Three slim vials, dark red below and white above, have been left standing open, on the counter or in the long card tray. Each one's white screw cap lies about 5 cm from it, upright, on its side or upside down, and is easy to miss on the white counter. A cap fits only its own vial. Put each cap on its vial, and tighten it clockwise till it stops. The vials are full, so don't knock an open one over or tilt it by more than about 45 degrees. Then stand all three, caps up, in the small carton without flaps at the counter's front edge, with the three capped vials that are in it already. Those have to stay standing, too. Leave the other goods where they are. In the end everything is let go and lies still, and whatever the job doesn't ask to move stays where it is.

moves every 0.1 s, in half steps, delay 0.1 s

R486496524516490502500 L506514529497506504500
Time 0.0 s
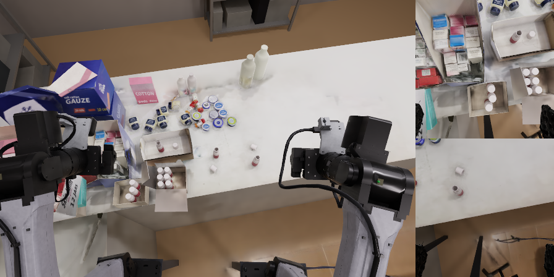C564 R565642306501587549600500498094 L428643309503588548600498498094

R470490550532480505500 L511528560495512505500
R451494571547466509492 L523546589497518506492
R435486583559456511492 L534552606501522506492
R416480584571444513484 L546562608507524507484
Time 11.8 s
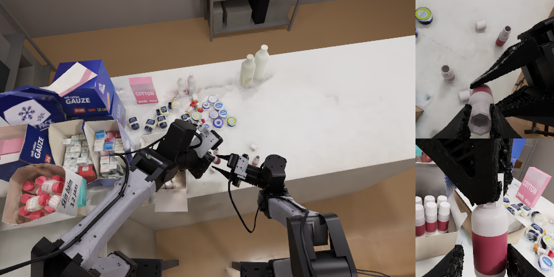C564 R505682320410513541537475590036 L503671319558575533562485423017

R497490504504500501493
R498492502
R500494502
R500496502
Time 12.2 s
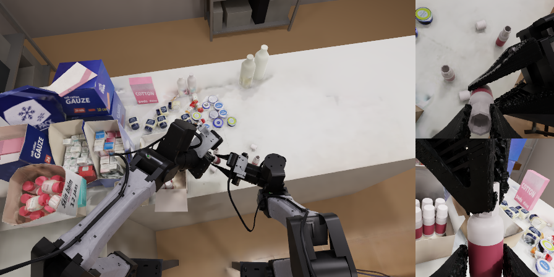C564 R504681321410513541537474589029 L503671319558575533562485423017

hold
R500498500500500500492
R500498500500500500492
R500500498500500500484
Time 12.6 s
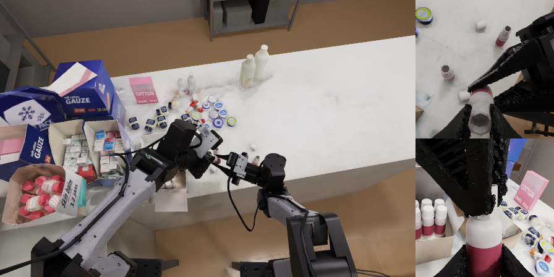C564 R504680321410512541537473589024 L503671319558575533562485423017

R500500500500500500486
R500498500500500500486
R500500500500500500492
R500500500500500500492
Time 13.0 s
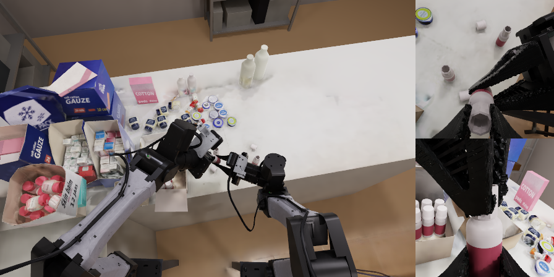C564 R504680321410512541537473589021 L503671319558575533562485423017

R500500500500500500492
hold
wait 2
L500502498500500502519
L500502498500500502519
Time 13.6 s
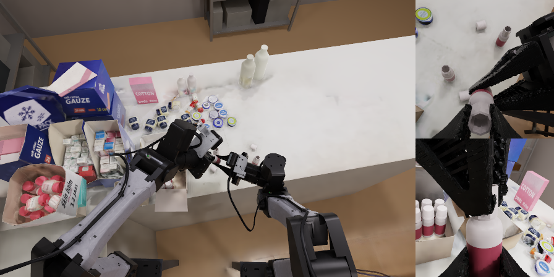C564 R504680321410512541537473589021 L503671319558575533562485423020

L500500500500500502511
hold
hold
hold
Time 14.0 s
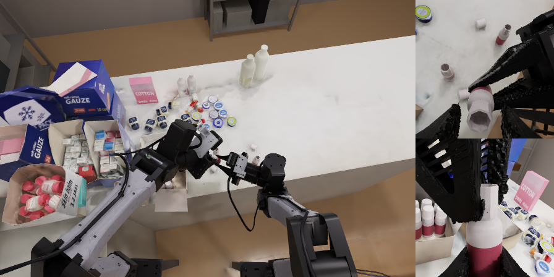C564 R504680321410512541537473589021 L503671319558575532562485423035

L481474491498498502500
L465452478493496505500
L452448482488490510500
L448452498488482514500
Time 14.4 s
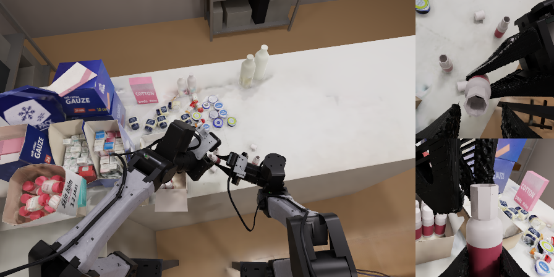C564 R504680321410512541537473589021 L500670316556577530563484424035

L432472510479466519500
L419490516472452524500
L403516538465430529500
L394544556459414532500
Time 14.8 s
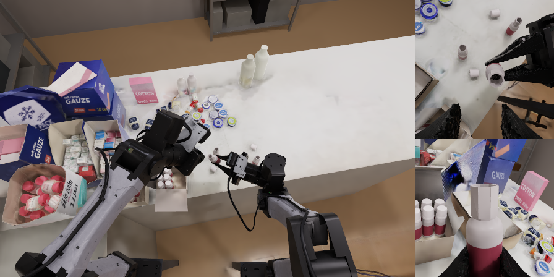C564 R504680321410512541537473589021 L492661318547582533574483435035

L396586573456408534500
L398612581460408534500
L412624587469416532500
L424620596480424527500
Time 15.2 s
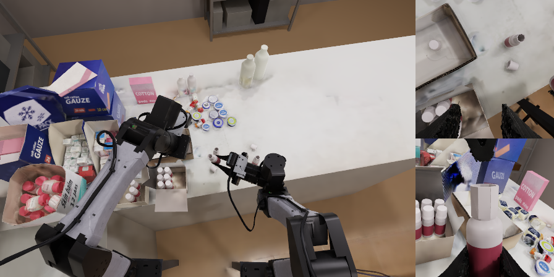C564 R504680321410512541537473589021 L479672328522593528595486473035

L436610587486436526500
L445602581490446523500
L458588572495456517500
L469580568496464514500
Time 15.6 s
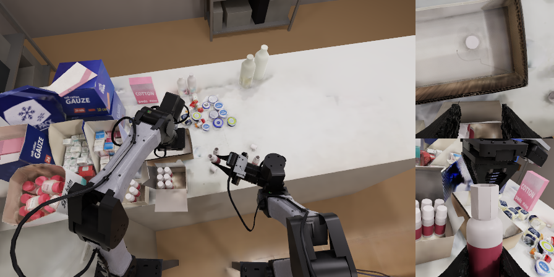C564 R504680321410512541537473589021 L470690338503598519600496503035

L481566560499474508500
L490558551501480506500
L491554531499486506500
L491552519495490507500
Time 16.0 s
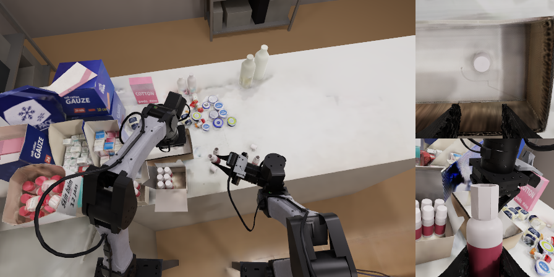C564 R504680321410512541537473589022 L469699343499599516599499513035

L490542515497492508500
L488534514497494508500
L490524515501494506500
L488522514501494506500
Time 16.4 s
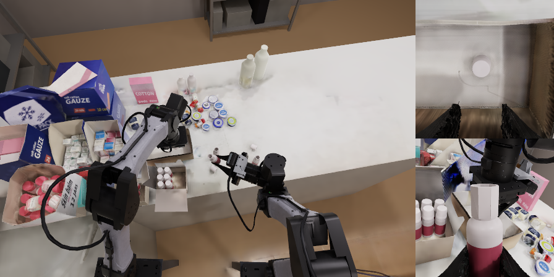C564 R504680321410512541537473589022 L469703344498599514599500515035

L488522514501494506500
L488524512499494506500
L488522510499496506500
L491514507
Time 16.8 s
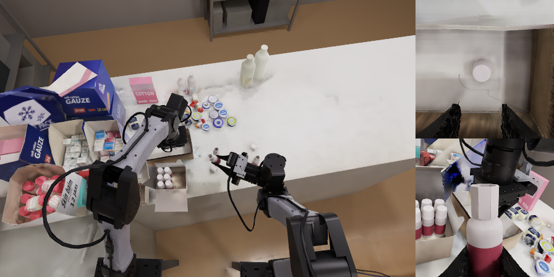C564 R504680321410512541537473589022 L468704345497599514599501516035

L495502507
L499496506
L499496504
L500496502
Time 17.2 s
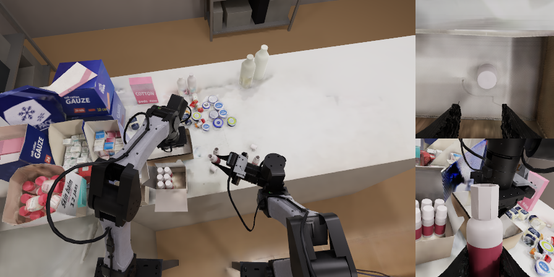C564 R504680321410512541537473589022 L467706345495599514598502517035

hold
hold
L504516511502500498500
L507532521503500494500
L505532519
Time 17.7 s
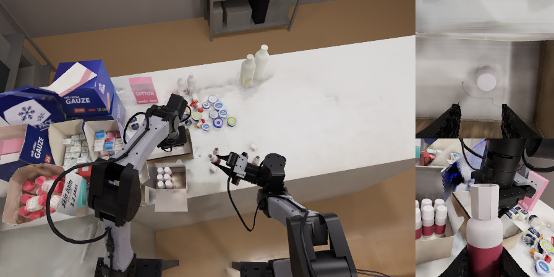C564 R504680321410512541537473589022 L467706346496599515598502518035

L504526511
L506512503
L509506497
L507506495
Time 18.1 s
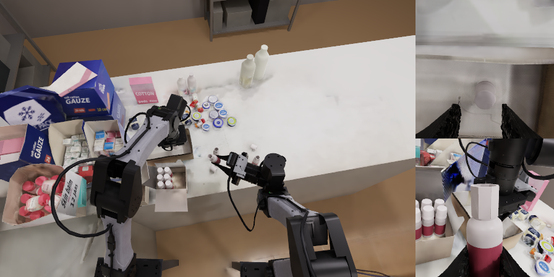C564 R504680321410512541537473589022 L467709349496599516598501519035

L507506495
L505506493
L503506492
L503522496
L502538502500502500500
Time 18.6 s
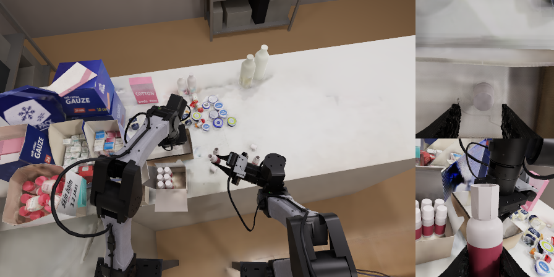C564 R504680321410512541537473589022 L467709349496599517598500519035

L500546500
L498548498496502501500
L498532500
L500518500
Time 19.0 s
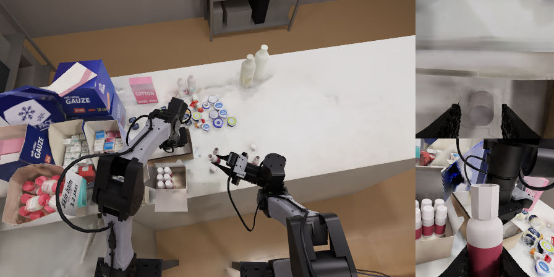C564 R504680321410512541537473589022 L467715349496599516598500519035

L498508500
L498504498
L499506496
L497506495
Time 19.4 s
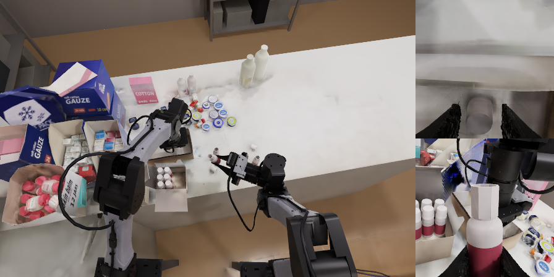C564 R504680321410512541537473589021 L468716350497599516598500518035

L497506495
L497504495
L499504496
hold
hold
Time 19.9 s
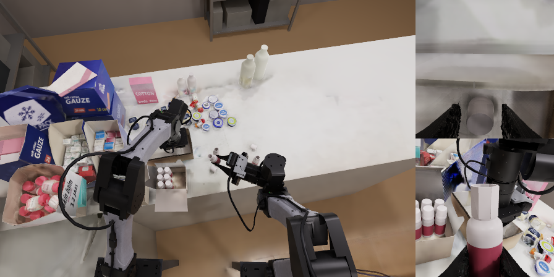C564 R504680321410512541537473589021 L467716350496599516598501518035

hold
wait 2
L500500500500500500492
L500500500500500500492
L500500500500500500484
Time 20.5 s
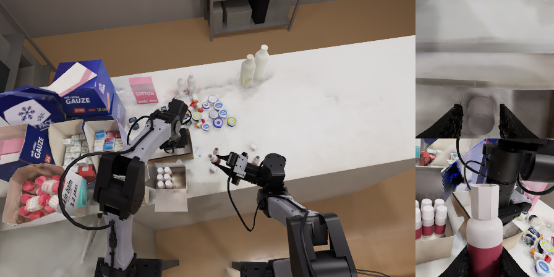C564 R504680321410512541537473589021 L467716349496599516598501518030

L500500500500500500484
L500500500500500500486
L500500500500500500487
L500500500500500500492
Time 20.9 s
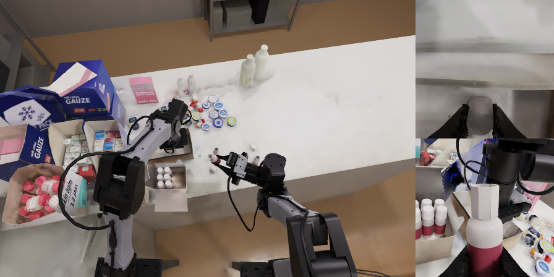C564 R504680321410512541537473589021 L467716349496599516598501518021

L498500500500500500492
L496466487496500501492
L492432474491500503490
L492396472491498503490
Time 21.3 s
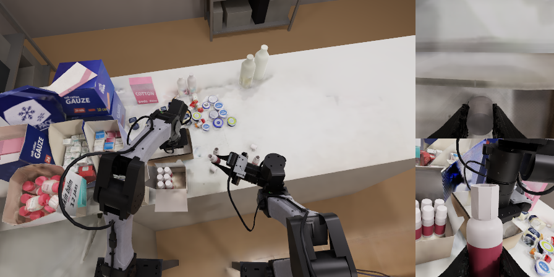C564 R504680321410512541537473589021 L467716349496599515598501518021

L496364475494496501490
L505338483501486494490
L511324479507478491490
L525314459513454480490
